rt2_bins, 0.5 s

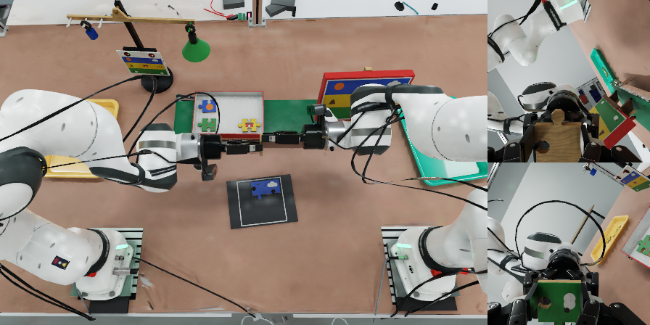R 308 -10 255, 0 100 0, 50 0 -87, 51. L 285 6 243, 0 -100 -1, 50 0 -87, 54. Camera -39 29 1042, 32 3 -95, -1 -100 -3

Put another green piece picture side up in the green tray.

0 127 127 129 127 128 128 224 128 150 129 128 126 128 80
